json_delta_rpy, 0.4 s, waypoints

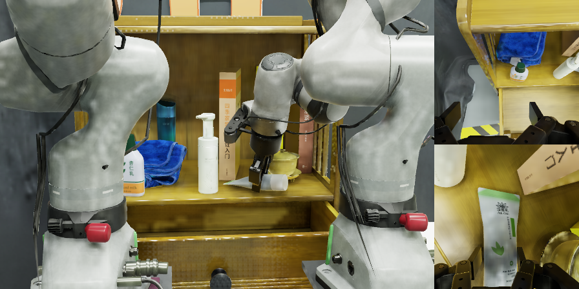R 510 -126 24, 44 3 -90, 80 -46 37, 50. L 351 274 391, 49 0 -87, -5 -100 -2, 88. Camera -813 103 416, 97 -9 -22, -9 -100 0

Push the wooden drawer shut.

{"right": {"position": {"x": -16.3, "y": 0.4, "z": 27.5}, "rotation": {"roll": 0.1, "pitch": 0.4, "yaw": -0.4}, "grip": 0.72}}
